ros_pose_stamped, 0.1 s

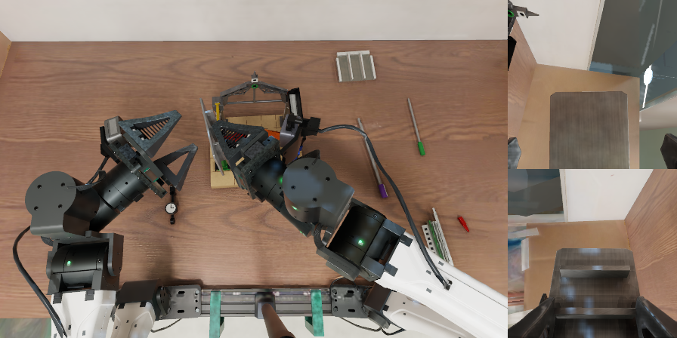R 263 75 357, 70 69 -17, -12 -12 -99, 50. L 269 144 351, 71 -71 0, 12 12 99, 90. Camera 62 32 784, 33 -1 -94, 0 -100 0
right_pose: {position: {x: 0.2634, y: 0.0753, z: 0.3575}, orientation: {x: -0.705, y: 0.296, z: -0.247, w: 0.595}}
right_gripper: {position: 0.0500}
left_pose: {position: {x: 0.2694, y: 0.1435, z: 0.3508}, orientation: {x: 0.629, y: 0.326, z: 0.214, w: 0.673}}
left_gripper: {position: 0.0899}

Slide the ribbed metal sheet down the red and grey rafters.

right_pose: {position: {x: 0.2653, y: 0.0748, z: 0.3567}, orientation: {x: -0.713, y: 0.290, z: -0.254, w: 0.586}}
right_gripper: {position: 0.0081}
left_pose: {position: {x: 0.2721, y: 0.1464, z: 0.3471}, orientation: {x: 0.633, y: 0.328, z: 0.222, w: 0.666}}
left_gripper: {position: 0.0900}
